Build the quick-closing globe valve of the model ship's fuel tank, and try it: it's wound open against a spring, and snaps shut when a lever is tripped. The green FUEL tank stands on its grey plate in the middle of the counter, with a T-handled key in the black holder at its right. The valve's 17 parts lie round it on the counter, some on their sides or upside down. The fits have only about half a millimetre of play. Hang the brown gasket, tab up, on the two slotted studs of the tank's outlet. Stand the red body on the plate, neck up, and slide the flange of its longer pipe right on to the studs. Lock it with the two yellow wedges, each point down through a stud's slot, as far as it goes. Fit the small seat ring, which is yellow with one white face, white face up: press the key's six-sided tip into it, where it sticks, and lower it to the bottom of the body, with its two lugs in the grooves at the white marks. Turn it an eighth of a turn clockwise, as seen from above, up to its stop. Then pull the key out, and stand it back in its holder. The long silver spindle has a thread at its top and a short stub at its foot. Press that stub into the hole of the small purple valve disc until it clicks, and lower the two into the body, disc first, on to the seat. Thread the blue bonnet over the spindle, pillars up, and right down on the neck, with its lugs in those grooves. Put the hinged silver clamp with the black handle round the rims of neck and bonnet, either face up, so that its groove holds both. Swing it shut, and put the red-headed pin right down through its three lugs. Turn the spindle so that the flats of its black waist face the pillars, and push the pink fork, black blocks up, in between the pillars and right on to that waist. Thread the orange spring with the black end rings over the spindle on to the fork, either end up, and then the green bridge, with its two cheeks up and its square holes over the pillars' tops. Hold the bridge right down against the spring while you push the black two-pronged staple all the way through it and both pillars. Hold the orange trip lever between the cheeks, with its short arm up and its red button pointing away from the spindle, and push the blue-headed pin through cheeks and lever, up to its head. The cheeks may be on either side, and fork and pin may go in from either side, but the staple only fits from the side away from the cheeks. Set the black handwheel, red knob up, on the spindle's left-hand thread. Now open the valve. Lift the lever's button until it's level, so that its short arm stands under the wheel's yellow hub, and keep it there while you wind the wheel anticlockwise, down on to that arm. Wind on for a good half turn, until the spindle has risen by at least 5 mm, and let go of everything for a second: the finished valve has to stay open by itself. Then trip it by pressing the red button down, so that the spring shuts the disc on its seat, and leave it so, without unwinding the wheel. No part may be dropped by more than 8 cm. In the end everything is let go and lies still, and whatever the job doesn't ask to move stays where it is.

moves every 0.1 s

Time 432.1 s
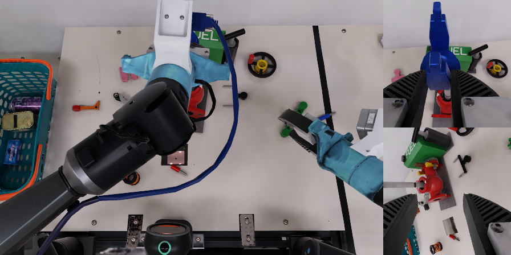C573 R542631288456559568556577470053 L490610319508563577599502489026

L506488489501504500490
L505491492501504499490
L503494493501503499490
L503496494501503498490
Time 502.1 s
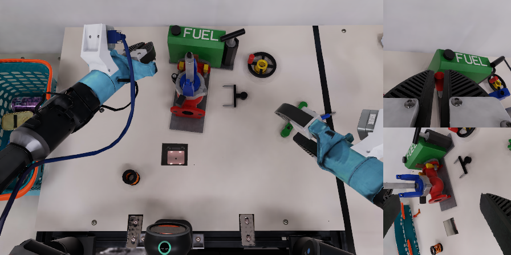C573 R542630288457559568556577470094 L469636338544542579588464470011

L517482504518519508490
L518483501518520508490
L519487496516520508490
L520489493516521508490
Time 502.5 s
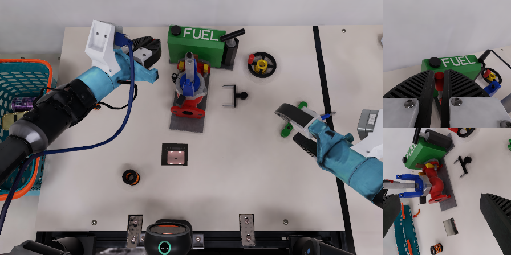C573 R542630288457559568556577470094 L474633338557534575582478447011

L520493489515522507490
L519496486514522507490
L518500481512523506490
L517503478511523506490
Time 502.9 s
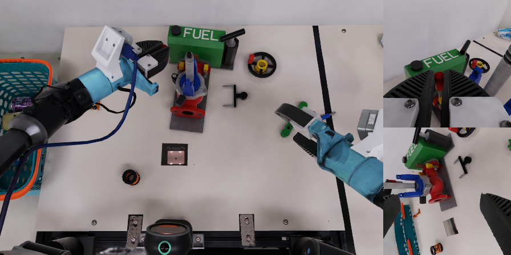C573 R542630288457559568556577470094 L480634334571530563568491427011

L513502483508517504490
L510504486506513503490
L507505488505510502490
L505507489504509502490
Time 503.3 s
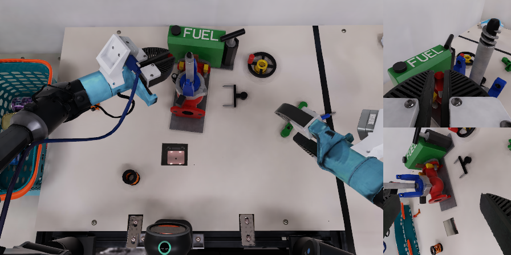C573 R542630288457559568556577470094 L483636330579529554557498418011

L505507490503509501490
L504506491502507501490
L503507493501505500490
L502506495
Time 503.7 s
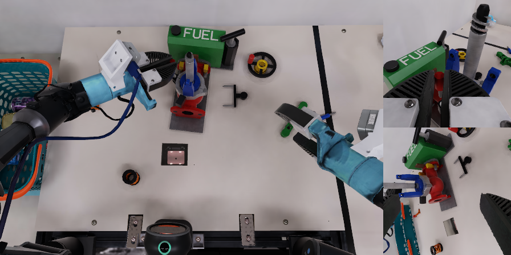C573 R542630288457559568556577470094 L484639328582529550552500415011

L501508496
L500508498
L500504499
hold
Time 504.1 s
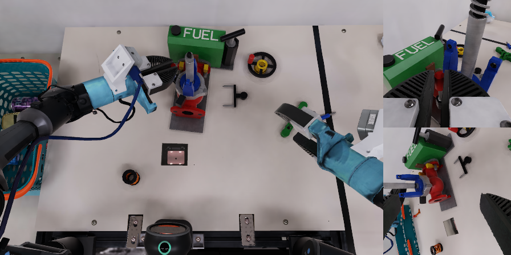C573 R542630288457559568556577470094 L484642328582530549551501414011

L500497499
L500497499
L500497499
L500498499
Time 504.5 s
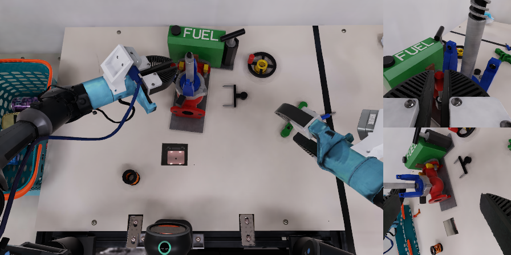C573 R542630288457559568556577470094 L484642328582529549551500414011

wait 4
L500501500
L500502500500499500490
hold
hold
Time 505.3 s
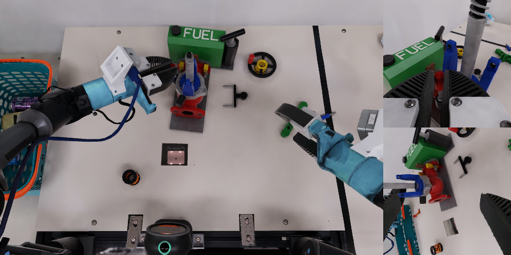C573 R542630288457559568556577470094 L484642328582528549551500414011

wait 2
L500502501
L500503501499500501490
L500504501
L500505501
L500506501
L500506501
